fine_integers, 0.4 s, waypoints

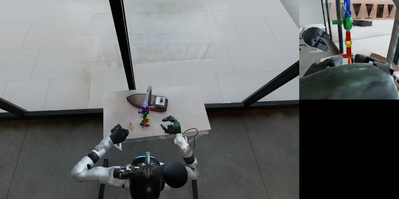R 282 -104 202, 35 93 -4, 93 -36 -3, 21, tips -29 71 131, -24 94 129, -57 44 58. L 262 170 126, 60 10 -80, 16 -99 -1, 21, tips 23 63 121, 22 87 124, 50 34 46. Camera 26 -8 1100, 42 -2 -91, -2 -100 1
28158,-10393,20187,-15107,-10138,-14316,2102,-2860,7080,13130,-2406,9395,12876,-5719,4386,5771,26186,16959,12604,-29152,-2294,-9815,2144,2253,6255,12110,2196,8686,12439,4967,3423,4628

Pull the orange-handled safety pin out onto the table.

27573,-12783,20522,-14980,-10202,-14304,2720,-2847,7185,13105,-2380,9317,12850,-5718,4386,5769,26203,16938,12563,-29239,-2173,-9726,2767,2229,6347,12091,2177,8625,12419,4966,3424,4626
